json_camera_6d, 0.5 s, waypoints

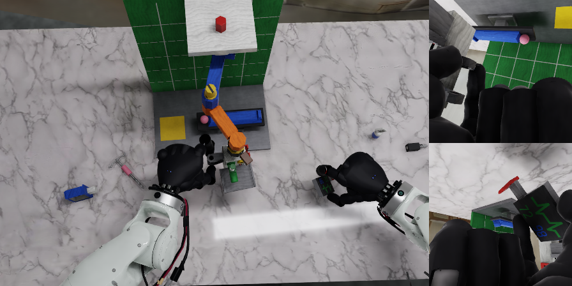R 265 93 1055, -60 36 71, 37 92 -14, 41, tips -24 -127 201, -10 -176 195, -30 -137 94, -13 -136 82, 2 -128 80. L -5 39 996, 74 4 67, -18 -95 25, 16, tips -27 154 183, -18 167 177, -29 139 86, -18 136 76, 1 130 70. Camera 1124, 0 -29 -96
{"right": {"position": [0.265, 0.093, 1.055], "rotation": [0.704, -0.181, 0.687, 0.375, 0.916, -0.143], "gripper": 0.041, "thumb": [-0.024, -0.127, 0.201], "index": [-0.010, -0.176, 0.195], "middle": [-0.030, -0.137, 0.094], "ring": [-0.013, -0.136, 0.082], "little": [0.002, -0.128, 0.080]}, "left": {"position": [-0.005, 0.039, 0.996], "rotation": [-0.645, 0.304, 0.701, -0.178, -0.952, 0.249], "gripper": 0.016, "thumb": [-0.027, 0.154, 0.183], "index": [-0.018, 0.167, 0.177], "middle": [-0.029, 0.139, 0.086], "ring": [-0.018, 0.136, 0.076], "little": [0.001, 0.130, 0.070]}}

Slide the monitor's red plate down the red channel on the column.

{"right": {"position": [0.266, 0.089, 1.054], "rotation": [0.575, 0.128, 0.808, 0.110, 0.967, -0.232], "gripper": 0.000, "thumb": [-0.024, -0.127, 0.201], "index": [-0.010, -0.176, 0.195], "middle": [-0.030, -0.137, 0.094], "ring": [-0.013, -0.136, 0.082], "little": [0.002, -0.128, 0.080]}, "left": {"position": [-0.005, 0.039, 0.996], "rotation": [-0.645, 0.304, 0.701, -0.179, -0.952, 0.248], "gripper": 0.000, "thumb": [-0.027, 0.154, 0.183], "index": [-0.018, 0.167, 0.177], "middle": [-0.029, 0.139, 0.085], "ring": [-0.018, 0.136, 0.076], "little": [0.001, 0.130, 0.070]}}
